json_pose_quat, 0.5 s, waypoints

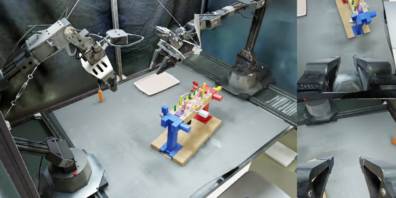R 93 32 250, 12 77 -62, 98 -19 -5, 40. L -15 289 335, -5 -47 -88, -99 12 -1, 22. Camera -573 586 755, 63 -49 -60, -62 -79 0
{"right": {"position": [0.093, 0.032, 0.250], "rotation": [0.295, -0.702, -0.563, -0.320], "gripper": 0.040}, "left": {"position": [-0.015, 0.289, 0.335], "rotation": [0.177, 0.645, -0.726, 0.164], "gripper": 0.022}}

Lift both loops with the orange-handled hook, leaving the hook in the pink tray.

{"right": {"position": [0.138, 0.074, 0.222], "rotation": [0.314, -0.702, -0.519, -0.373]}, "left": {"position": [-0.013, 0.296, 0.304], "rotation": [0.173, 0.652, -0.721, 0.160], "gripper": 0.023}}
